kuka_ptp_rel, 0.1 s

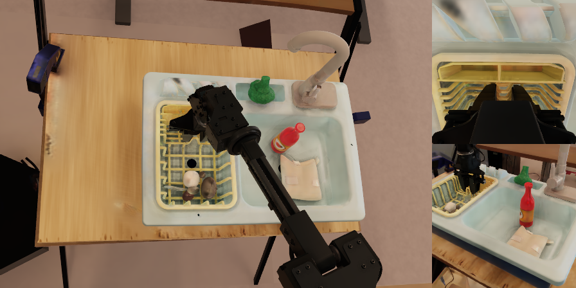R joints 18 19 -1 0 69 20, 355 113 74, 1 0 -100, -4 -100 0, 18. Camera 136 258 780, 26 -24 -93, -9 -97 22

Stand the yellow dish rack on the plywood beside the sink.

PTP_REL {A1 0.15, A2 -0.12, A3 -0.37, A4 -0.11, A5 0.74, A6 -0.19}
GRIP(0.0)
